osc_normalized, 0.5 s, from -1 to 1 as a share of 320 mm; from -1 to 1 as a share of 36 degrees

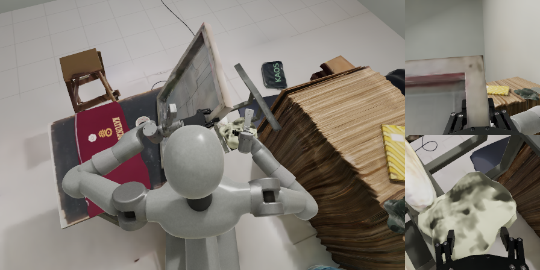R 444 -261 75, 63 -15 -77, -23 -97 0, 71. L 327 -80 439, 12 -96 23, -99 -13 -2, 31. Camera -192 3 1244, 48 -3 -88, -7 -100 0

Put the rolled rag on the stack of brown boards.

[0.014, -0.002, -0.046, 0.001, 0.001, -0.004, 0.11, 0.000, 0.000, 0.000, 0.000, 0.000, 0.000, 1.00]
